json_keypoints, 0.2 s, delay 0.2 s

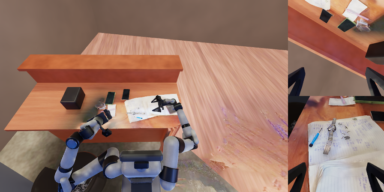R 501 -107 99, -4 89 -46, 100 4 1, 89. L 277 246 333, 78 -1 -63, -32 85 -41, 89. Camera -121 0 1042, 62 -2 -79, -2 -100 2
{"right": {"points": [505.0, -214.1, 154.1, 446.2, -109.8, 98.9, 555.3, -105.0, 99.8]}, "left": {"points": [184.1, 246.9, 408.3, 259.8, 292.1, 310.3, 295.0, 199.2, 355.4]}}

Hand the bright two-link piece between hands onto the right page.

{"right": {"points": [505.1, -214.1, 154.1, 446.2, -109.9, 98.8, 555.3, -105.0, 99.8]}, "left": {"points": [200.4, 264.5, 413.5, 274.8, 293.3, 308.6, 311.4, 209.8, 368.2]}}
